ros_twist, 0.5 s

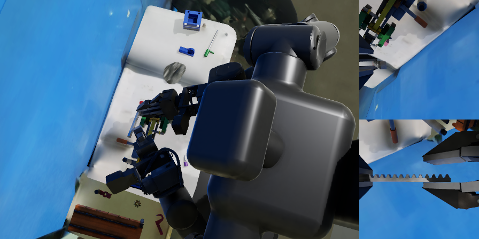R 306 -75 164, 85 38 -37, 52 -46 72, 10. L 278 6 229, 53 -50 -69, 49 -48 72, 22. Camera 124 99 1150, 6 -18 -98, -95 -32 0

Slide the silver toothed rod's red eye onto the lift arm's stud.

right_twist: {linear: {x: -0.003, y: 0.009, z: 0.002}, angular: {x: 0.02, y: -0.01, z: -0.02}}
right_gripper: {position: 0.000}
left_twist: {linear: {x: 0.000, y: 0.000, z: 0.001}, angular: {x: 0.00, y: 0.00, z: 0.00}}
left_gripper: {position: 0.022}
